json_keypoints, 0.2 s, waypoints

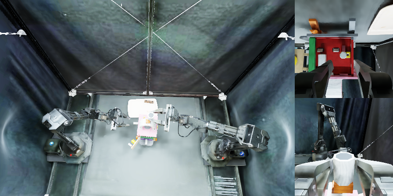R 136 -18 318, 12 99 -4, 99 -12 8, 36. L 167 126 110, -6 -94 -35, 100 -7 0, 36. Camera -212 12 1254, 44 -1 -90, 2 -100 2
{"right": {"points": [121.3, -137.5, 323.3, 108.1, -15.2, 315.8, 163.1, -21.6, 320.5]}, "left": {"points": [174.2, 238.8, 151.9, 194.7, 124.5, 110.5, 138.4, 128.4, 110.4]}}

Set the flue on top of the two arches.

{"right": {"points": [120.8, -125.9, 322.8, 119.8, -5.5, 321.7, 139.7, -7.0, 321.9]}, "left": {"points": [174.2, 238.9, 151.7, 194.3, 124.6, 110.3, 138.5, 128.5, 110.2]}}
